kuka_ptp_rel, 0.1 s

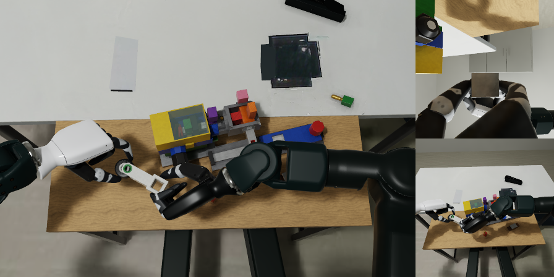R joints -81 -27 80 -5 -109 -9 -38, 337 139 184, 37 79 -48, -91 42 0, 31, tips 8 70 188, 24 122 187, 7 87 132, -14 98 127, -34 112 121. L joints -57 73 -55 -12 -14 -9 -23, 371 207 182, -30 -66 -69, 90 -44 4, 37, tips 10 98 185, 0 140 196, 15 94 146, 37 102 140, 57 114 131. Camera 180 39 1017, 29 0 -96, 1 -100 0

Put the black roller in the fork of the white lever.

R: GRIP(0.0)
L: PTP_REL {A1 0.03, A2 -0.11, A3 0.01, A4 -0.68, A5 0.13, A6 0.77, A7 0.16}
L: GRIP(0.0)
